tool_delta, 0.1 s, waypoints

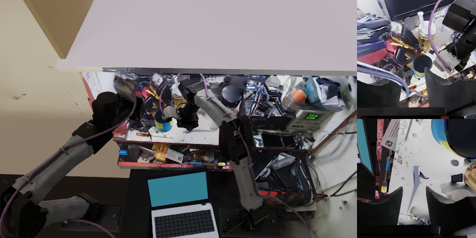R 37 834 492, -33 94 -10, -24 2 97, 44. L -153 635 476, 45 29 85, 89 -1 -46, 40. Camera 1051, -1 84 54, 100 1 0

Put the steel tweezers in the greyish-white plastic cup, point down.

R502504509499497497501 L491492488501500500501
